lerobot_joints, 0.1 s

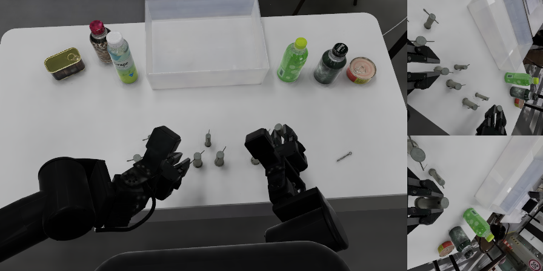R joints 12 -10 23 -117 29 50 -5, 453 -183 99, 87 -12 -49, 21 -79 57, 20. L joints -24 51 -57 -127 69 41 35, 372 64 121, 55 -43 -72, -59 -80 2, 16. Camera 143 11 846, 38 0 -93, 1 -100 0
{"right_j1.pos": 11.7, "right_j2.pos": -10.3, "right_j3.pos": 22.6, "right_j4.pos": -117.1, "right_j5.pos": 28.6, "right_j6.pos": 50.4, "right_j7.pos": -5.5, "right_grip.pos": 18, "left_j1.pos": -24.1, "left_j2.pos": 50.7, "left_j3.pos": -56.6, "left_j4.pos": -126.6, "left_j5.pos": 69.3, "left_j6.pos": 41.4, "left_j7.pos": 35.5, "left_grip.pos": 15}

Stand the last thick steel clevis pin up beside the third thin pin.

{"right_j1.pos": 16.6, "right_j2.pos": -5.9, "right_j3.pos": 16.6, "right_j4.pos": -116.3, "right_j5.pos": 18.0, "right_j6.pos": 38.7, "right_j7.pos": -13.9, "right_grip.pos": 0, "left_j1.pos": -24.1, "left_j2.pos": 50.7, "left_j3.pos": -56.6, "left_j4.pos": -126.6, "left_j5.pos": 69.3, "left_j6.pos": 41.4, "left_j7.pos": 35.5, "left_grip.pos": 16}
